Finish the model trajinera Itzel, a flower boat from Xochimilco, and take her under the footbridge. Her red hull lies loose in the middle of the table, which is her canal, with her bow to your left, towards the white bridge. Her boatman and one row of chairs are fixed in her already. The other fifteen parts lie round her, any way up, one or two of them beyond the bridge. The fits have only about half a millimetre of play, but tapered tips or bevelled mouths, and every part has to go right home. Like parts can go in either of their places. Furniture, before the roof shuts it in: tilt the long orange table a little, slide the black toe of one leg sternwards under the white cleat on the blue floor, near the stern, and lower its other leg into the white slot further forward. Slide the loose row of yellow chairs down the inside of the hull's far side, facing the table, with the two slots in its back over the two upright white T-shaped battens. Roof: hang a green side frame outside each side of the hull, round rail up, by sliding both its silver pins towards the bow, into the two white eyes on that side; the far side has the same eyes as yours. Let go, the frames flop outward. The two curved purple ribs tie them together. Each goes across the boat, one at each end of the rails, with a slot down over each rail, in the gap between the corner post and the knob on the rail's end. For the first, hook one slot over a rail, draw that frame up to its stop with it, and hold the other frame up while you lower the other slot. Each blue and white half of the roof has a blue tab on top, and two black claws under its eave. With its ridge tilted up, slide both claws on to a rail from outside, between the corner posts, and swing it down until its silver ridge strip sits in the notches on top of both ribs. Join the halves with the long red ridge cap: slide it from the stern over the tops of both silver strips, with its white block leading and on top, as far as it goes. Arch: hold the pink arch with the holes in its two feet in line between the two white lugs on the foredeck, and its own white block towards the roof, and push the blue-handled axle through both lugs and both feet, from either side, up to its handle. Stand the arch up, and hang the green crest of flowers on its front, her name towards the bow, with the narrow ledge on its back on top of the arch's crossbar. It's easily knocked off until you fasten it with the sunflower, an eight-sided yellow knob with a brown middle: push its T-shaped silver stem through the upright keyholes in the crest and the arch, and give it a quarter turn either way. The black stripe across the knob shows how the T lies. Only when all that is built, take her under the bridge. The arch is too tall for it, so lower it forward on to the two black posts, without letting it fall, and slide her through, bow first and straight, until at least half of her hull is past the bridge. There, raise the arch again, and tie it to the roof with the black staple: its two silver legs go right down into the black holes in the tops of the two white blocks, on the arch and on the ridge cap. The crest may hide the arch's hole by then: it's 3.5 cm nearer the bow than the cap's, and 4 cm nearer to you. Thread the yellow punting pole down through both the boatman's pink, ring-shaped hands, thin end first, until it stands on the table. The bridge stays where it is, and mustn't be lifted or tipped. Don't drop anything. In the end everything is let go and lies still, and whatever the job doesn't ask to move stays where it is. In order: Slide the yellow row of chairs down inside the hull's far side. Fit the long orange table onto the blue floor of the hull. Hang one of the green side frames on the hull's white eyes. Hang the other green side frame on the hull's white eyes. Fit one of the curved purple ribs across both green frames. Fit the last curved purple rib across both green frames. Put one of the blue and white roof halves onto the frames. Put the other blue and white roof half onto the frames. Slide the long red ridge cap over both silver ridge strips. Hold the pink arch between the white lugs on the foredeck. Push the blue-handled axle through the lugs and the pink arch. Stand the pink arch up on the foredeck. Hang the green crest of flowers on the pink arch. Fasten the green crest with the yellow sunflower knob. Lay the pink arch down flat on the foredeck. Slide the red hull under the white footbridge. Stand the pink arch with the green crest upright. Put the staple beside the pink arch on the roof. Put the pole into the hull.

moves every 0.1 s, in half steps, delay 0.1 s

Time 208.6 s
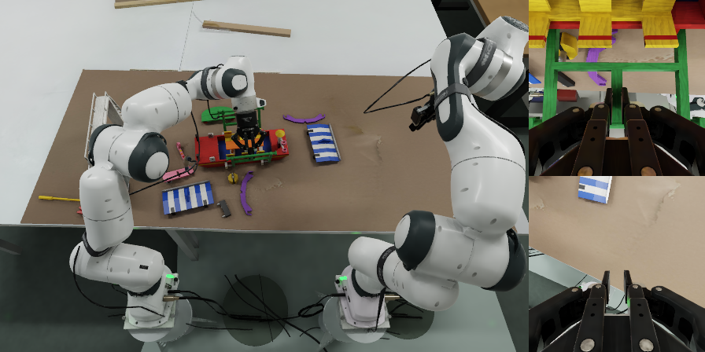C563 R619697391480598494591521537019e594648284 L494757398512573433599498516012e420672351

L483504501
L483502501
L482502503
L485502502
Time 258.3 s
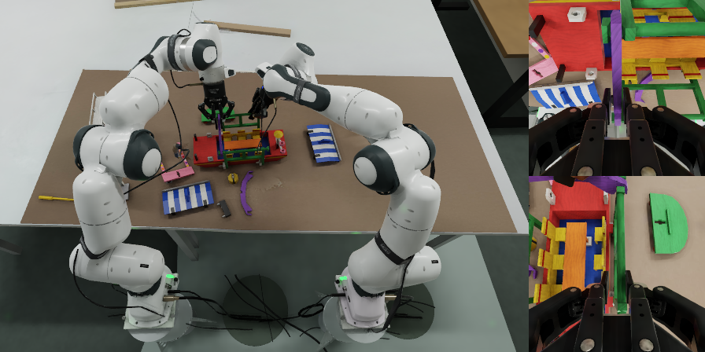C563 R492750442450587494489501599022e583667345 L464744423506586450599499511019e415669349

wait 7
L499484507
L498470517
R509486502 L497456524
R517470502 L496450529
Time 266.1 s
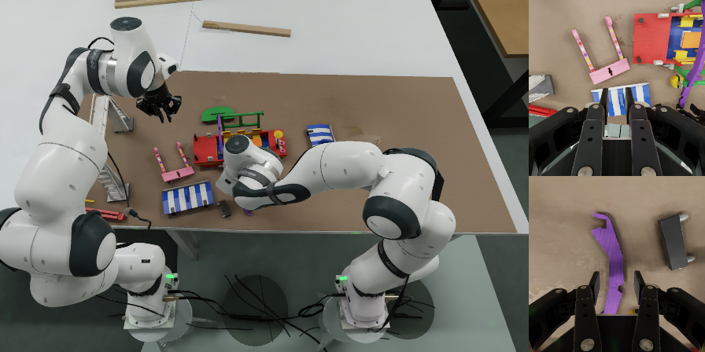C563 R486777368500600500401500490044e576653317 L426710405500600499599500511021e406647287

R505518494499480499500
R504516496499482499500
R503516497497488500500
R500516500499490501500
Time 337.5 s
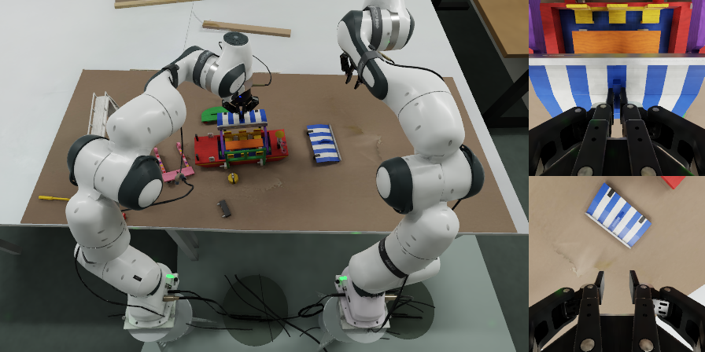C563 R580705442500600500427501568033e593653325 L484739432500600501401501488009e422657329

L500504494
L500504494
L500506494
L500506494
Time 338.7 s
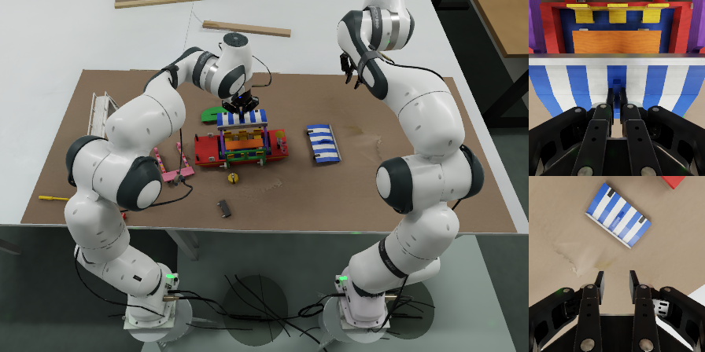C563 R580705442500600500427501568033e593653325 L485739431500600502401501488012e422657329

hold
L496500504
L498500506
L498500506
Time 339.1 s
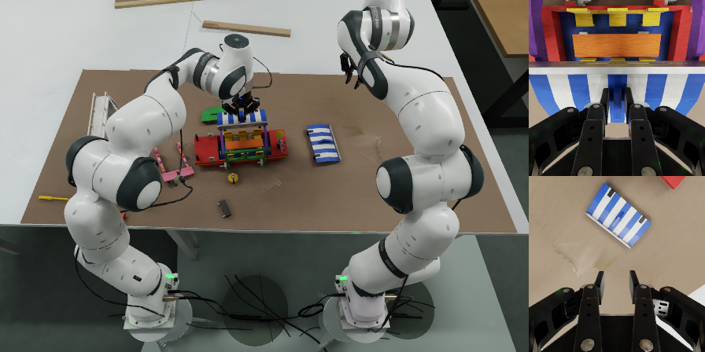C563 R580705442500600500427501568033e593653325 L485740431500600501401500488020e422657328

L499500504
L499500504
L499500504
L499500504
L499500504
R496520496500508500500 L502484504
R491540492500516500500 L503466503
R484568485501524499500 L503452505
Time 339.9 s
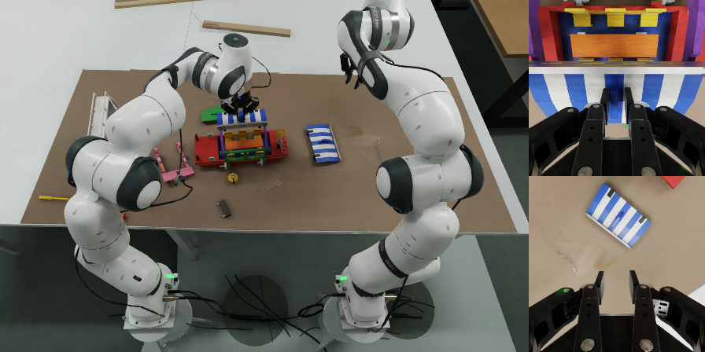C563 R580706441500600499428501569033e593653325 L484740430499600500401500487020e422657329

R481590483504530498500 L506438508
R480590477504530498500 L508434509
R481592467505530497500 L484432510504494498500
R481588462505532497500 L462432509504486498500
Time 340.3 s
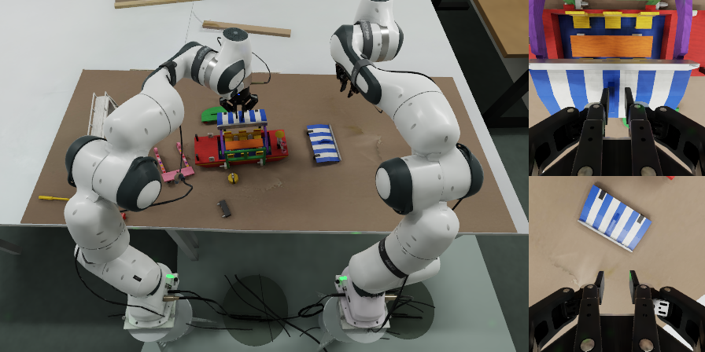C563 R577718442501600498438502578033e592653324 L483735430499600499401499487020e421656328

R480588459507532498500 L445432510505480497500
R482588457507534498500 L431434508505476497500
R482588457507534498500 L424436505504474496500
R482590457507534498500 L421442499504472496500
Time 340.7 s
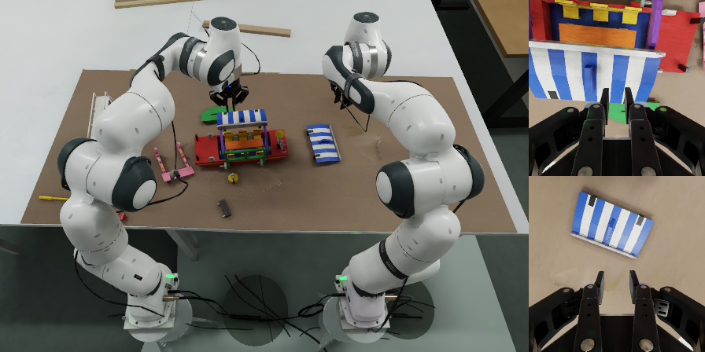C563 R574731439502600498452502587033e592653322 L473728432498600499403498477020e419655327

R488564462507524498500 L446456495504478496500
R488564462507524498500 L446458492504478496500
R486566464507526498500 L443458492504476496500
R485578463507530498500 L430454494504472496500
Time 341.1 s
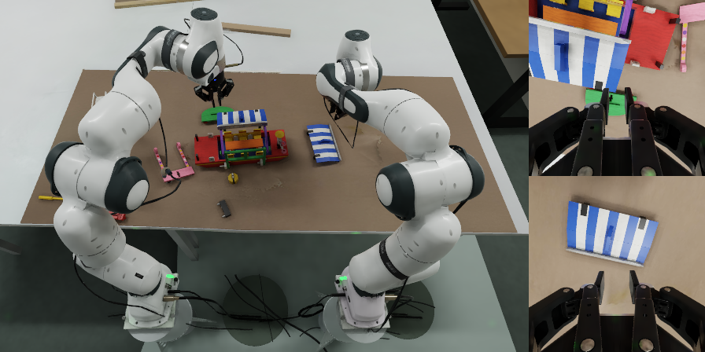C563 R572742436503600499464502593033e592652322 L462723433498600499406498465020e415653324

R488562465507524498500 L446460495504478496500
R491560468505520497500 L443458495504478496500
R491560471507520498500 L442458494505476497500
R491566474506520500500 L432454496505472497500
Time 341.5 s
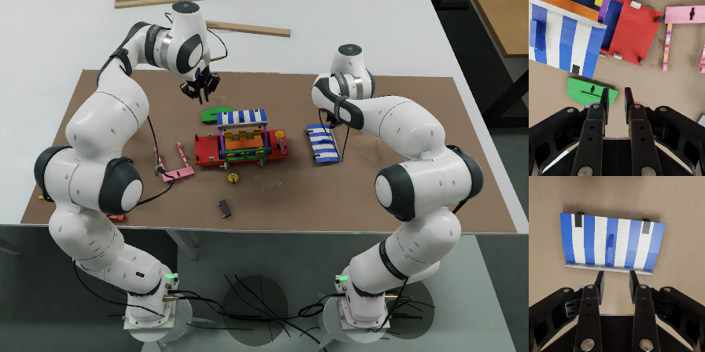C563 R570752433504600499475502597033e591652321 L451719433499600498411498454020e412652322

R493554478506516500500 L449460495505478497500
R496548480504512498500 L443458495505478497500
R496544486504508498500 L440458495505476497500
R498546487504506498500 L430454497505472497500
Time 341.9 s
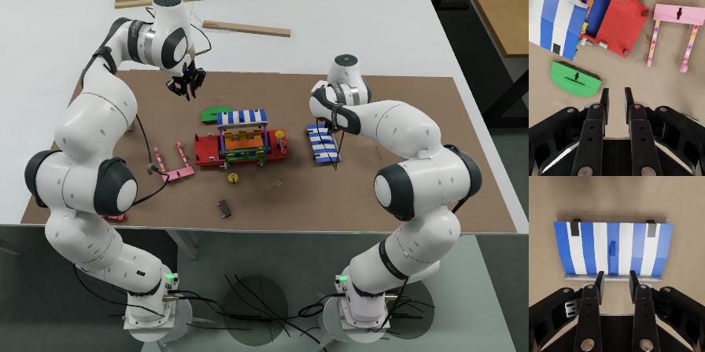C563 R569759432505600500483501598033e591652322 L440715434499600498417498444020e410651319

R499538489 L447462496505480497500
R501536490 L446458498505478497500
R499532492 L442456499504476498500
R499532492 L431452500504472498500
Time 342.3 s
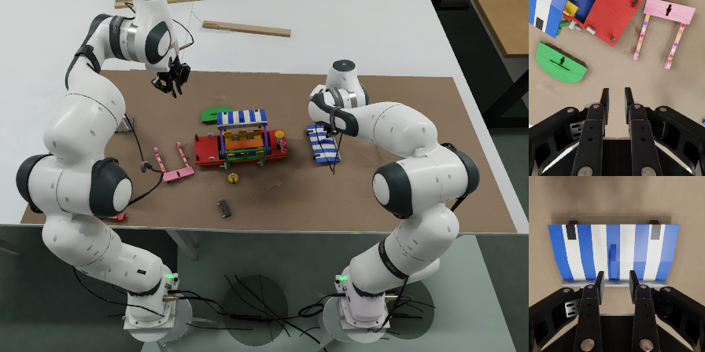C563 R569764431505600499484501599033e590653323 L429711434499600498425498434020e407650318

R501526490 L449458503505480497500
R501520490 L449456506505480497500
R501514490 L458458505505480497500
R502510491 L459458507504480498500
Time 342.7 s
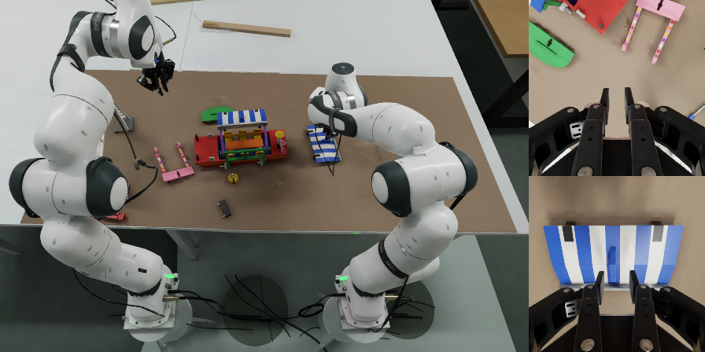C563 R569767431505600499484501599033e590653324 L419708433499600498433498426020e405650316

R502508491 L465460509505484497500
R501506490 L476464509505488497500
R502502491 L484466510505490497500
R502496491 L488468508504490498500
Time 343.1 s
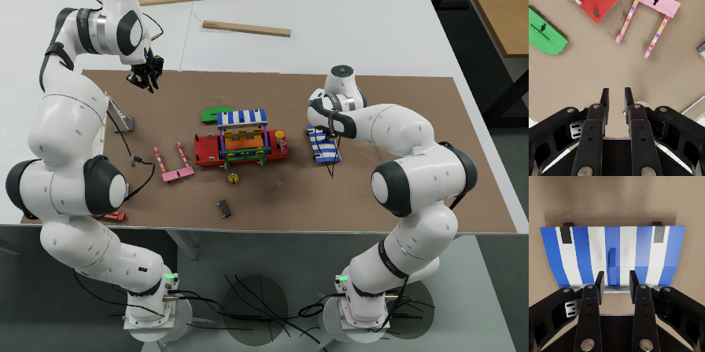C563 R569768431505600501485500599033e590653324 L412705433499600498439498421020e404650316

R502492494 L491470508504492498500
R503492497 L492472509504492498500
R501494499 L491472510506492500500
L489472512507492498500
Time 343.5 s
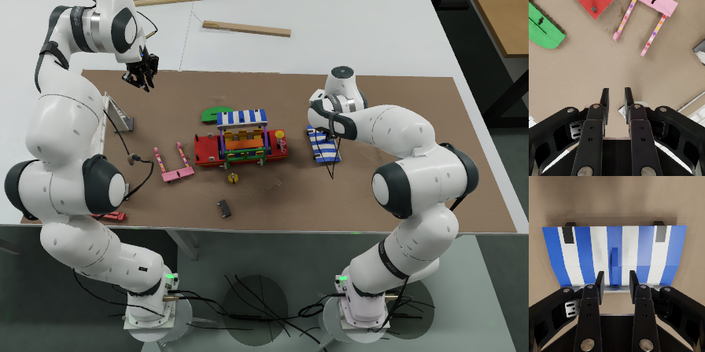C563 R569768430505600501485499599033e590653323 L409704433499600497443498418020e404650316

L492474512506494500500
L496476510504496498500
L502476510
L506478511
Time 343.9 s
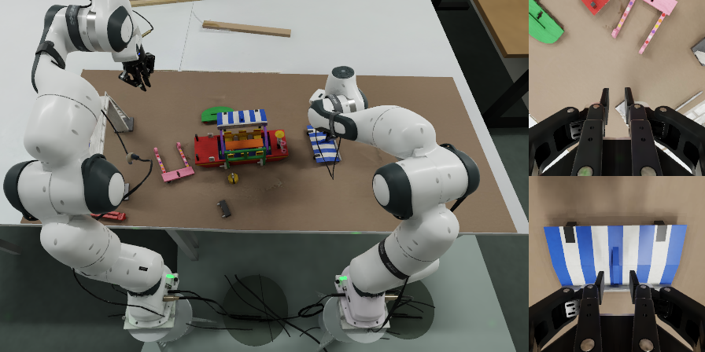C563 R569767430505600501485499599033e590653323 L407703433499600498445498417020e403650316

L508480512
L508480512
L508482512
L508484512
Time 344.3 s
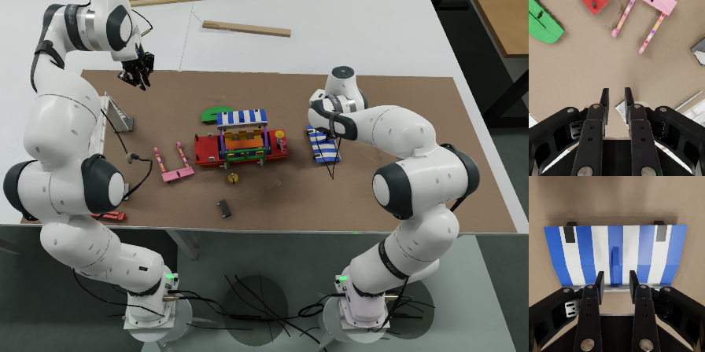C563 R569767430505600501485499599033e590653323 L407702433500600498445498417020e403650316

L506490508
L505496507
L503500503
hold
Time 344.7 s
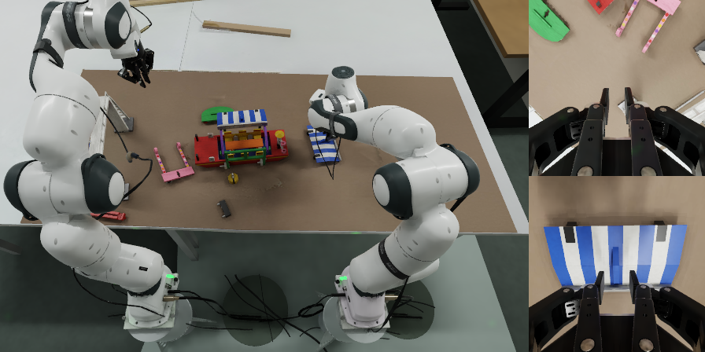C563 R569767430505600501485499599033e590653323 L407700434500600500445500416020e403650317

hold
hold
hold
hold
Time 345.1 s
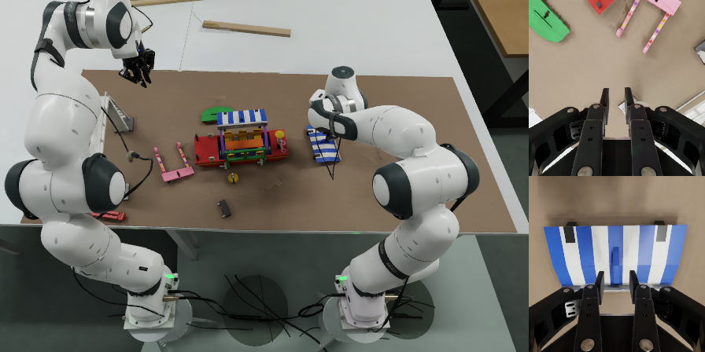C563 R569768430505600501485499599033e590653323 L408700435500600499445500416020e404650317

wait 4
R501510501
R503520500
R503526500
R503528500
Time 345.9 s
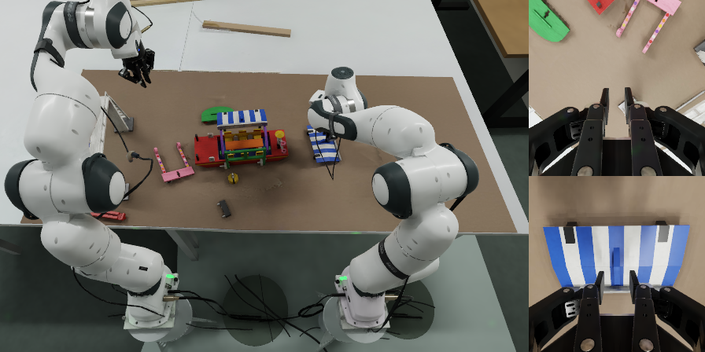C563 R569769430506600501485500599033e590653324 L407700435500600499445500416020e404650317

R503528500
R503526500
R503520500
R504520498
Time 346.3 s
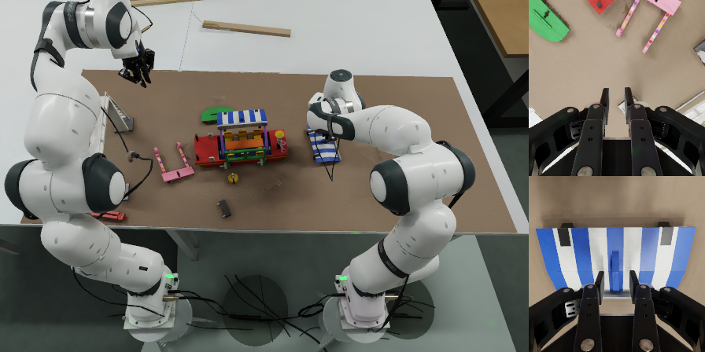C563 R569772430506600500485501599033e589654326 L407700435500600499445500416020e404650317

R505518497
R505514497
R505510497
R505506497
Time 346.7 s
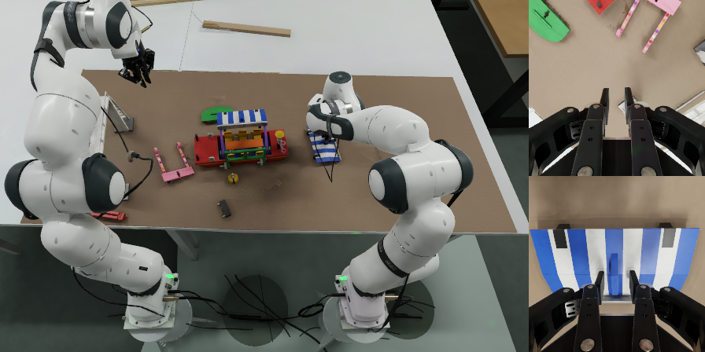C563 R569774430506600500485501599033e589655327 L407700435500600499445500416020e404650317

R505504497
R505504497
R505504494
R505500494
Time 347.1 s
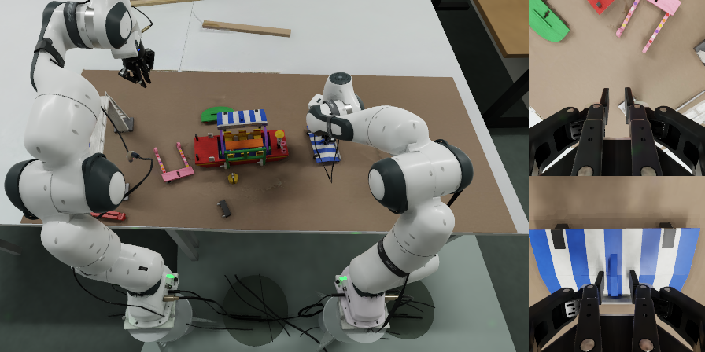C563 R569775431506600501485500599033e589655327 L407700435500600499445500416020e404650317

R504498496
R503494497
R501494496
R501494496
R501496496
